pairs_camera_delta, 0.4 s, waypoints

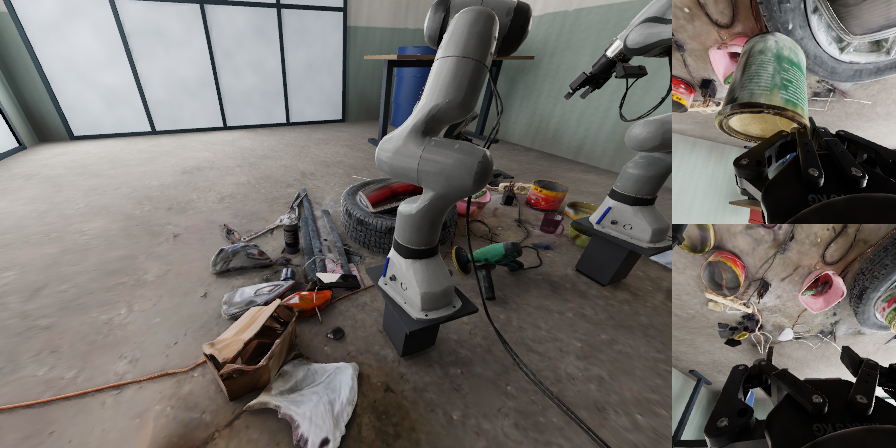R 972 -514 1124, -17 51 84, -95 15 -28, 87. L 508 -345 1253, 20 32 93, -96 -14 25, 8. Camera 740, 0 -86 -51

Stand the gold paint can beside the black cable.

L: position x=+135 y=+79 z=+29 rotation rx=+0.4 ry=-0.1 rz=-0.1 grip=-7
